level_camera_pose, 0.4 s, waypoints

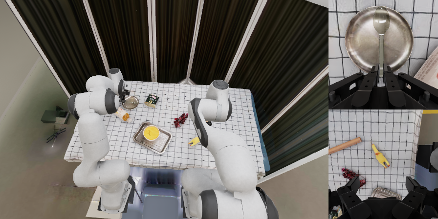R 252 913 502, 1 100 -1, -8 -1 -100, 85. L -306 1183 842, 2 100 -1, -11 0 -99, 7. Camera 1223, 1 84 54, 100 -2 0
R563728376501600499492499400085 L424796461502600499489500401007

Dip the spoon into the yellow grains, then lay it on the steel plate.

L424797461503600499489500401000
